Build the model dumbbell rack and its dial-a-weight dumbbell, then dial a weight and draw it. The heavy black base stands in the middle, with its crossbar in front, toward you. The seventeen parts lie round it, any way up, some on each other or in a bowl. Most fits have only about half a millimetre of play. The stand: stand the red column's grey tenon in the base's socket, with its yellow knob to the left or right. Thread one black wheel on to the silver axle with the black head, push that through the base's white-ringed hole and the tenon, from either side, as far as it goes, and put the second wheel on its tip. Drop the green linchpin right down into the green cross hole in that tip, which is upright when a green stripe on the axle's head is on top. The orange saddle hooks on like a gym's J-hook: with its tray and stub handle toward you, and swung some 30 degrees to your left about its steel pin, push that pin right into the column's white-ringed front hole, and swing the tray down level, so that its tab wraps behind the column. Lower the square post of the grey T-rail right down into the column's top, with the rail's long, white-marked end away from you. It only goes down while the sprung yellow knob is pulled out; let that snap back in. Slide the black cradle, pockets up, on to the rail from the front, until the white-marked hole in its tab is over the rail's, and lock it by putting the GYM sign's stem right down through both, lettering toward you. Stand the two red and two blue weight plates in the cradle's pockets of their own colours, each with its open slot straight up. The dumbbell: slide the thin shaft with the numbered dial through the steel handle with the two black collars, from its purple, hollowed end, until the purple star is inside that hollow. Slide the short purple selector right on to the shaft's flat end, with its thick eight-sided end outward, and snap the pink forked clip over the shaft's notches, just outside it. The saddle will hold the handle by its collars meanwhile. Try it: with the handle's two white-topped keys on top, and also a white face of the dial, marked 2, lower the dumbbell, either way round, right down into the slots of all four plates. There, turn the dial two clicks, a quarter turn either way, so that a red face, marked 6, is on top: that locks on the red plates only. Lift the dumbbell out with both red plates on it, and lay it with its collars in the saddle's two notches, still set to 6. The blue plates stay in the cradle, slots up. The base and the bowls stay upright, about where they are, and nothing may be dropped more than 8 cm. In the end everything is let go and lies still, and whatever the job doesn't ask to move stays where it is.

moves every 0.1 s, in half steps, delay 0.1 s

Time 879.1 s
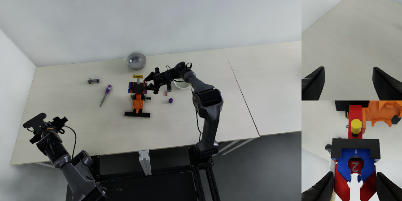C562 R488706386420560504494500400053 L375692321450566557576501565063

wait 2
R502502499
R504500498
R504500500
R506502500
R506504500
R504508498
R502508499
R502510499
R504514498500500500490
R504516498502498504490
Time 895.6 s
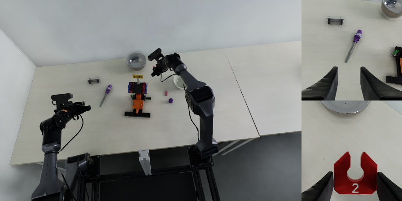C562 R506710418473586544574489567054 L409688347505569573599488504029

R468422470526492511490 L571488521501530493500
R475436482523494508490 L554490515500524496500
R474434478523494510490 L557490511500524496500
R473432470526494511490 L565490510500526494500
R471424462529492512490 L577488509501530493500
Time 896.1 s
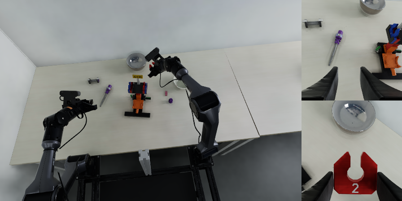C562 R501699412466577554572484568054 L420686349519567571598485488029

R477438475523494510490 L557492507500524494500
R476436473523494510490 L558490504500524496500
R475434465527492513490 L568488502500528494500
R475426456529492514490 L582486499501532493500
R473420450533490517490 L586484495501534491500
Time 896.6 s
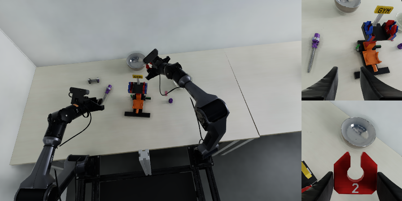C562 R496688404458566563570479569054 L433684350535566567594481470029

R472420449534490519490 L591484491501536491500
R476428452531492518490 L584484489501534493500
R477432449531492518490 L586484484500534494500
R480434446532492519490 L589484479501534491500
R482438447532492519490 L586484478499532492500
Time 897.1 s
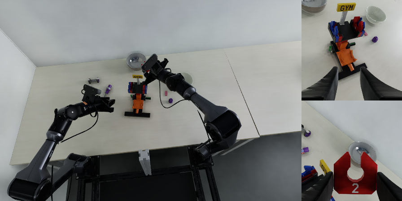C562 R491675393447547570567473569054 L450682348552563557583477450029

R484442446530492520490 L586486473499534492500
R484444444530490520490 L587484471499534492500
R485448443530490520490 L585484470499534492500
R483458433531488522490 L558490478500522494500
R484464424534486525490 L530494488498512496500
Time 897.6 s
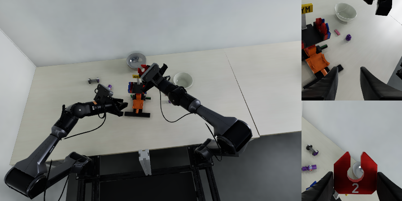C562 R487666379437525573566469568054 L467680342568560543568472432029

R486472434528490521490 L514498497
R488492438525490518490 L508498499
R485510437523490514490 L508498499
R486524434523488514490 L508498499
R488538440519488509490 L506500498
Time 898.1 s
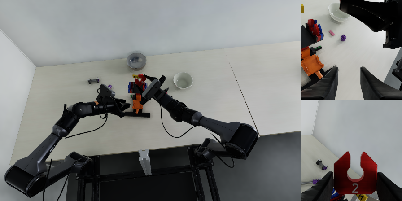C562 R484669364429507570564465569054 L468679342568559542567472431029

R489548448515490505490 L504500498
R488556455510492498490
R489546468507494497490
R493540479505496496490
R496536484505496496490
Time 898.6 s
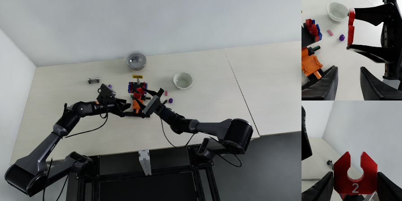C562 R483678355425503566560461570054 L469679342569559541566471431029

R496536484504496494490
R495532487502496495490
R494526490503496497490
R494520492
R494518492503498497490
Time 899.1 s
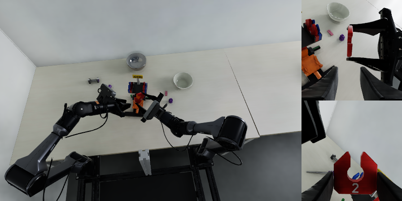C562 R483685352424505564557459571054 L469679342569559541566471431029

R494516492
R497516493503498497490
R498516494
R498512496
R497506499
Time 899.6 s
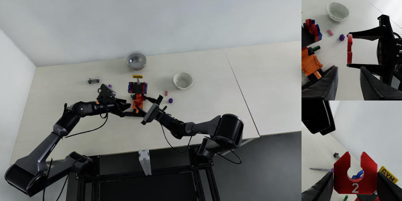C562 R482688350423506563555458572054 L469679342569559541566471431029

hold
hold
hold
hold
hold
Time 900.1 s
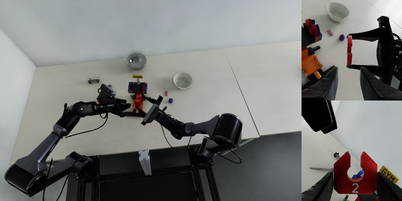C562 R482689350423506563555458572054 L469679342569559541566471431029

hold
hold
hold
L509506505
L516514508
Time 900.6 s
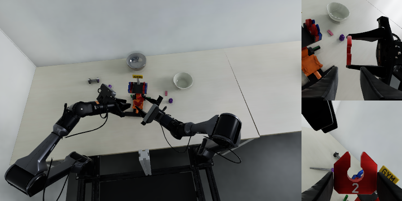C562 R482689350423506563555457571054 L469679342569560541566471431029

L521518515
L522518521
L513514516
L511514515
L510514513
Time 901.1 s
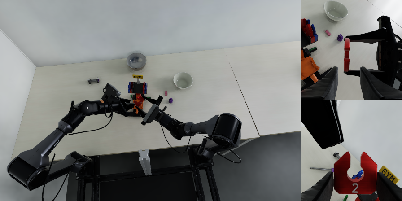C562 R482689350423506563555457571054 L473682344570560540565471430029

L512516513
L509516511
L509516511
L509516511
L508516510
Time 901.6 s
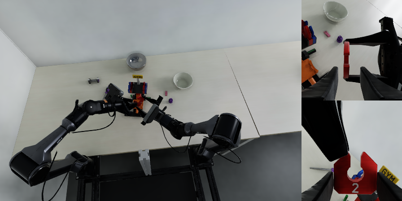C562 R482689350423506563555457571054 L476684345570560540565471430029

L503512507
L500508506
L498506505
L497506503
L495506504
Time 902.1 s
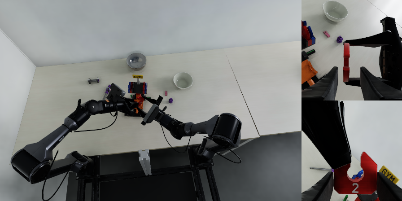C562 R482689350423506563555457571054 L477685346570560540565471430029

L495506504
L497504503
L496502502
hold
L498502501500502500471
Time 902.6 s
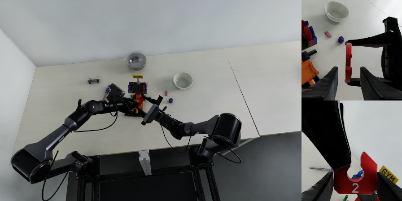C562 R482689350423506563555457571054 L477686347569559541566471431029

L500500500500502500471
L500500500500502500485
L499500498500500500493
L499500498500500500493
L499500498500500500493
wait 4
R500502500499500498516
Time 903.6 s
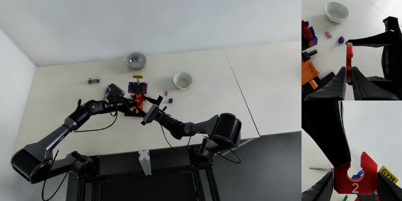C562 R482689350423505563555457571054 L477686347569559541566472430008

R500502500499498498516
R500502500499498498514
hold
L503496501
L503496501
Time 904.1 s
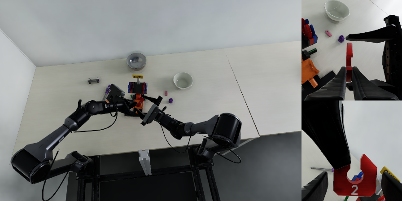C562 R482689350422506562554456572068 L476687346569560541566472430008

L501496502
L501496502
L501496502
R513496488 L501496502
R526496479 L501496502
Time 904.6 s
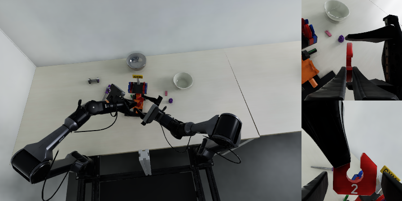C562 R482689350422506562554457572068 L476687346569560541566472430008

R534502471 L501496502
R539510469 L501496502
R540512471
R538512471
R527512480 L511498517488500507493
